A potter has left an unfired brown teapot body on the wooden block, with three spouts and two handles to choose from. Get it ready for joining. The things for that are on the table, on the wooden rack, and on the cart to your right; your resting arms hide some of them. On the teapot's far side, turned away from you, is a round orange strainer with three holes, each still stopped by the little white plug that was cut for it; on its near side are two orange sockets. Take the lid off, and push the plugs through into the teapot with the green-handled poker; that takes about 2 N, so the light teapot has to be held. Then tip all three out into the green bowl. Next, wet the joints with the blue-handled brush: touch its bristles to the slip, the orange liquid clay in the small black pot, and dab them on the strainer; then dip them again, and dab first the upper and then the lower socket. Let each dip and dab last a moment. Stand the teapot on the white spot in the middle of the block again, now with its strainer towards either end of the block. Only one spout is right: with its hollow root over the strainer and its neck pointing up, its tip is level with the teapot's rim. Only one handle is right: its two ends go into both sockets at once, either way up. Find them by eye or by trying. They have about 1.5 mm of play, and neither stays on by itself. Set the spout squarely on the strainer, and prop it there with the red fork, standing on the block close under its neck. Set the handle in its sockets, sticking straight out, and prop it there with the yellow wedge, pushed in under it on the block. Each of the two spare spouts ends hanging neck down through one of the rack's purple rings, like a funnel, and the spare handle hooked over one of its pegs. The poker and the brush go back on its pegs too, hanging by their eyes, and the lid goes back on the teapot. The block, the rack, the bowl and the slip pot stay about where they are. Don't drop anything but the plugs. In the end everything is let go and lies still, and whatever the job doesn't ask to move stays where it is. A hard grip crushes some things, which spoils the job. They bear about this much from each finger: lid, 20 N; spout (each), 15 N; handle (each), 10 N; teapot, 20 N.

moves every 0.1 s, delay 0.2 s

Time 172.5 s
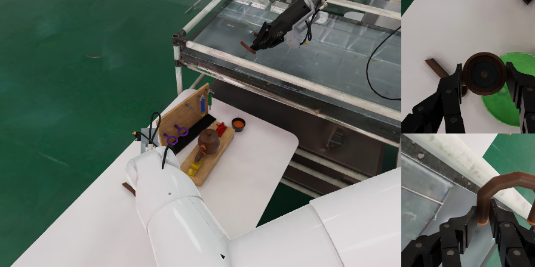C552 R543656472433574502427434484012e650577433 L449694366481584551598511519040e495595265

R478495481487511503500 L505492516504497497500
R478496481487512503500 L507488523506496495500
R479498481489510503500 L511486531507495493500
R483500484490509502500 L511486535508494492500
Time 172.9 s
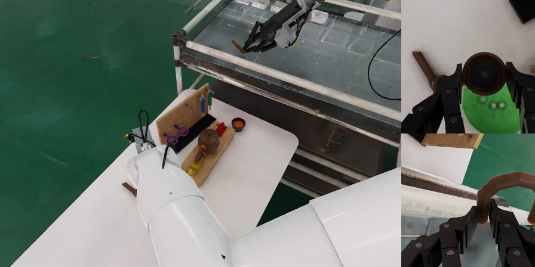C552 R533653465429570500430429511012e650578432 L450693370482583554594499533040e496596266

R488501488493507501500 L510489529507496494500
R487502488494507502500e501508498 L510493529507495493500
R487503487492508502500e501509498 L512496532507494491500
R487503486492507502500 L516497535508494491500
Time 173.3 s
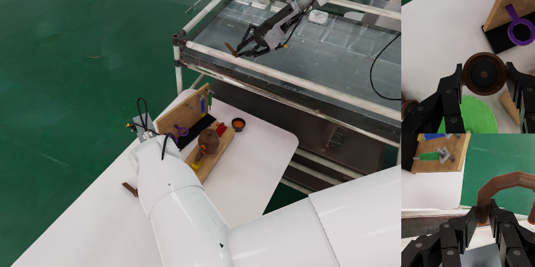C552 R526652459426568500436430531012e650579432 L454688381486579560591486539040e496598271

R484503485491508502500 L516500535508494491500
R484505483490509502500 L517505533507494490500
R487504485492506502500 L514504527505495492500
R486506484490506503500 L512505524505496493500
